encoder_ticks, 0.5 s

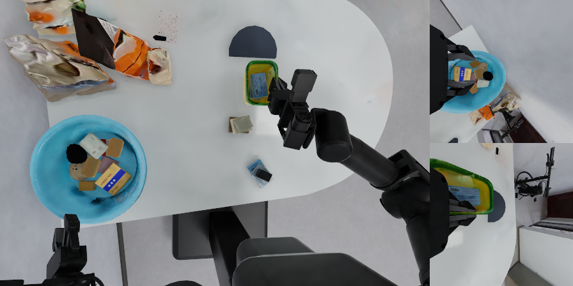R joints -29 -32 58 -112 -81 26 -73, 454 -64 126, 71 0 -70, 1 -100 1, 6. L joints -17 122 -129 -151 125 -72 -17, 64 511 205, 63 34 -70, 73 -57 38, 50. Camera 290 216 837, -3 -13 -99, 1 -99 13
1715,1686,2705,773,1129,2341,1220,6,1859,3435,584,335,3473,1231,1850,50

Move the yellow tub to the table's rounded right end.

1715,1677,2701,766,1125,2342,1224,0,1852,3437,579,337,3467,1236,1855,50
